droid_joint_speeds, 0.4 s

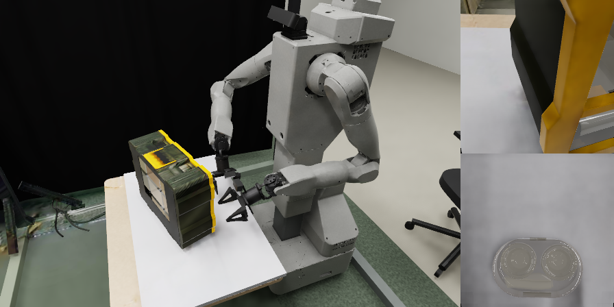R joints -40 -41 80 111 -17 -51 32, 376 33 48, 0 44 -90, 100 -1 0, 89. L joints -30 3 2 -125 5 26 0, 455 237 136, 94 -2 -35, -1 -100 3, 89. Camera 722 1029 969, -28 -78 -56, -94 34 0

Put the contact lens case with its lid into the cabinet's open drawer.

[-0.02, 0.06, 0.11, -0.09, -0.07, 0.06, -0.13, 0.01, 0.00, 0.00, 0.00, 0.00, 0.00, 0.00, 0.00, 0.01]
